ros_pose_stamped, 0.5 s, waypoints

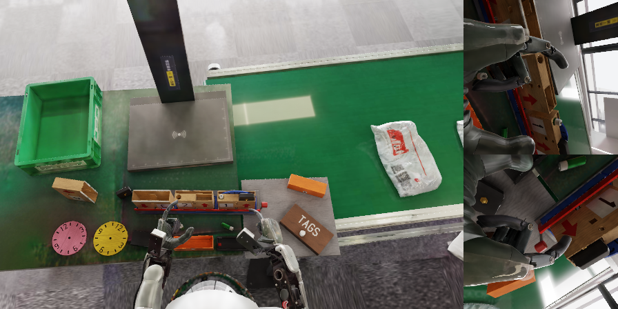R 350 -93 102, 22 69 -69, 97 -10 21, 91, tips 23 93 128, 21 199 116, 2 108 56, -15 114 66, -36 110 60. L 369 125 183, 38 -92 11, -91 -39 -12, 92, tips 24 -93 133, 22 -200 119, 2 -109 60, -15 -115 69, -37 -114 64. Camera 73 -34 1300, 43 -1 -90, -3 -100 -1
right_pose: {position: {x: 0.3501, y: -0.0933, z: 0.1024}, orientation: {x: -0.654, y: -0.647, z: -0.348, w: 0.182}}
right_gripper: {position: 0.0910}
right_thumb: {thumb_x: 0.0231, thumb_y: 0.0932, thumb_z: 0.1280}
right_index: {index_x: 0.0211, index_y: 0.1990, index_z: 0.1161}
right_middle: {middle_x: 0.0018, middle_y: 0.1076, middle_z: 0.0562}
right_ring: {ring_x: -0.0149, ring_y: 0.1143, ring_z: 0.0656}
right_little: {little_x: -0.0360, little_y: 0.1099, little_z: 0.0604}
left_pose: {position: {x: 0.3690, y: 0.1251, z: 0.1827}, orientation: {x: 0.532, y: -0.403, z: 0.643, w: 0.376}}
left_gripper: {position: 0.0920}
left_thumb: {thumb_x: 0.0236, thumb_y: -0.0926, thumb_z: 0.1331}
left_index: {index_x: 0.0224, index_y: -0.2005, index_z: 0.1191}
left_middle: {middle_x: 0.0017, middle_y: -0.1091, middle_z: 0.0601}
left_ring: {ring_x: -0.0148, ring_y: -0.1149, ring_z: 0.0687}
left_little: {little_x: -0.0369, little_y: -0.1143, little_z: 0.0644}

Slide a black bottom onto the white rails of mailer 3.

right_pose: {position: {x: 0.3135, y: -0.0803, z: 0.0566}, orientation: {x: -0.659, y: -0.749, z: -0.055, w: 0.048}}
right_gripper: {position: 0.0904}
